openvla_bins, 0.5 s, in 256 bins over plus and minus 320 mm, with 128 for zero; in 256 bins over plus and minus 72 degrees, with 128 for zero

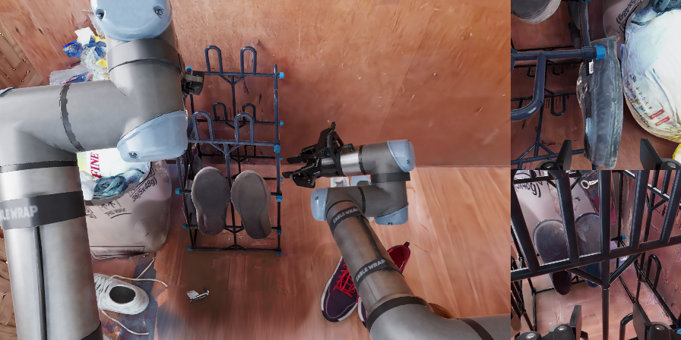R 94 -6 930, -80 9 60, 32 -78 54, 50. L -170 -156 636, -14 4 99, -98 -12 -14, 64. Camera 1065, 0 -56 -83

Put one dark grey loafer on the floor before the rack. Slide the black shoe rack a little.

119 129 135 128 128 128 145 126 129 140 128 128 128 187
